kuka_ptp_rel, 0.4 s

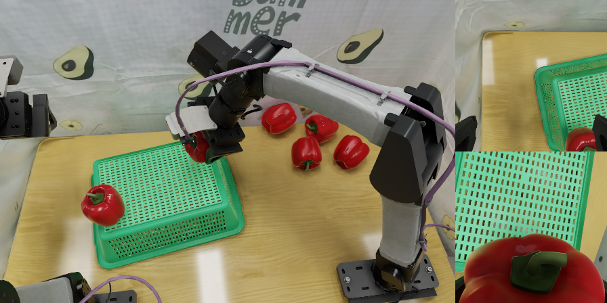R joints 45 113 105 -64 -20 -62, 272 44 188, -4 45 -89, 94 31 11, 73. L joints 11 75 90 -79 7 12, 276 345 299, 44 -4 -89, -4 -100 2, 89. Camera -103 38 773, 51 -6 -86, -12 -99 0

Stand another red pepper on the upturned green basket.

R: PTP_REL {A1 0.69, A2 2.38, A3 -10.43, A4 23.04, A5 -24.85, A6 4.63}
R: GRIP(67.6)
L: GRIP(89.5)
